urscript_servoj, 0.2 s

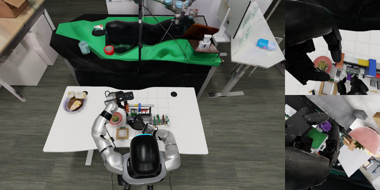R joints -53 -13 107 43 -36 31 -54, 356 47 70, 74 18 -65, 7 94 34, 19, tips -8 74 127, 1 102 124, -44 50 62. L joints -81 45 -55 23 -2 39 -49, 371 96 276, -38 -34 -86, -90 35 26, 30, tips -15 -68 126, -14 -107 125, -52 -47 58. Camera -146 11 1138, 57 -3 -82, -7 -100 -1
servoj([-0.9330, -0.2216, 1.8614, 0.7480, -0.6350, 0.5372, -0.9477]) # right
rq_move(207) # right
set_thumb([-0.008, 0.074, 0.127]) # right
set_index([0.001, 0.102, 0.124]) # right
set_middle([-0.044, 0.050, 0.062]) # right
servoj([-1.4098, 0.7808, -0.9632, 0.4057, -0.0315, 0.6840, -0.8495]) # left
rq_move(179) # left
set_thumb([-0.015, -0.068, 0.126]) # left
set_index([-0.014, -0.107, 0.125]) # left
set_middle([-0.052, -0.047, 0.058]) # left

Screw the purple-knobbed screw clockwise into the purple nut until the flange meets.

servoj([-0.9335, -0.2246, 1.8560, 0.7361, -0.6328, 0.5372, -0.9481]) # right
rq_move(176) # right
set_thumb([-0.008, 0.072, 0.127]) # right
set_index([0.001, 0.103, 0.125]) # right
rq_move(168) # left
